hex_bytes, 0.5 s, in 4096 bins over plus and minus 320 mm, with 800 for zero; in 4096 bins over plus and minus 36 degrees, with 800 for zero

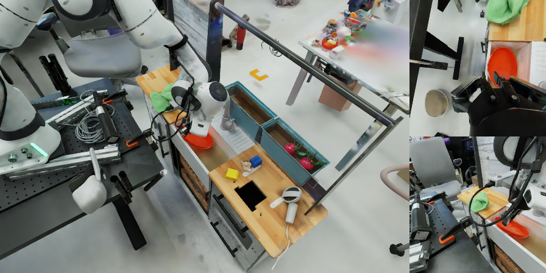R -71 857 662, -34 91 22, 75 13 65, 26. Camera 927, 1 80 60, 100 -1 0

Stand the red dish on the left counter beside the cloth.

8127FB84C7F380E857B24
